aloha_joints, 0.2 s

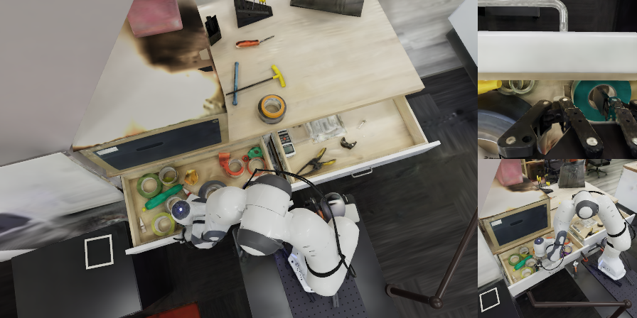R joints 46 38 9 -125 -17 162 69, 292 449 -130, -1 0 -100, 1 100 0, 36. Camera 115 285 1269, 27 -9 -96, -29 -96 0
[0.795, 0.666, 0.150, -2.187, -0.304, 2.826, 1.196, 0.41]

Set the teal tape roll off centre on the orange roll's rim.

[0.795, 0.669, 0.150, -2.179, -0.304, 2.822, 1.195, 0.00]
